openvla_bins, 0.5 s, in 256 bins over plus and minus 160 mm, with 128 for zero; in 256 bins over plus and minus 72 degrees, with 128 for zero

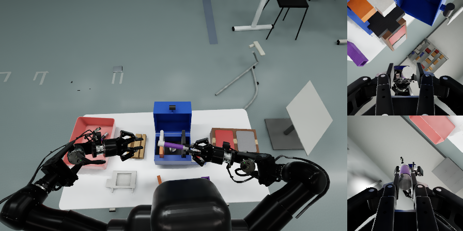R 63 149 886, -96 -19 21, -14 96 24, 21. L -151 128 889, 87 -6 50, 7 -96 -25, 39. Camera 1157, -1 -49 -87

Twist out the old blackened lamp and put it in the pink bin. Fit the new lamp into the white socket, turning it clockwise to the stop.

128 128 128 128 128 128 0 167 130 121 131 135 137 112
